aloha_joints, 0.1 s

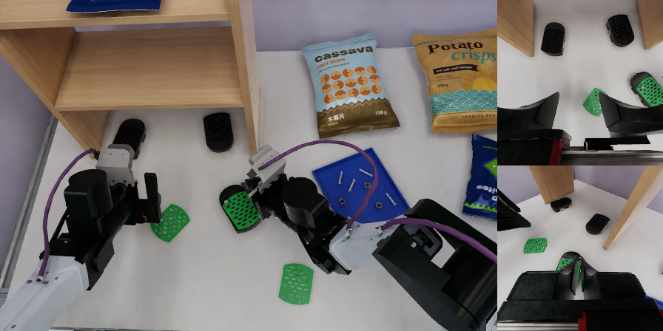R joints 47 115 46 55 0 2, 344 66 80, 67 71 -22, 72 -69 -3, 6. L joints -3 67 26 5 0 0, 316 290 84, 81 -3 -59, -5 -100 -1, 83. Camera -14 -12 852, 46 9 -88, 4 -100 -8
[-0.056, 1.172, 0.445, 0.093, -0.007, 0.004, 0.95, 0.821, 1.998, 0.806, 0.964, 0.001, 0.041, 0.07]

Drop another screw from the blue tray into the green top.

[-0.056, 1.172, 0.445, 0.093, -0.007, 0.004, 0.95, 0.834, 2.021, 0.791, 1.101, -0.010, 0.022, 0.00]
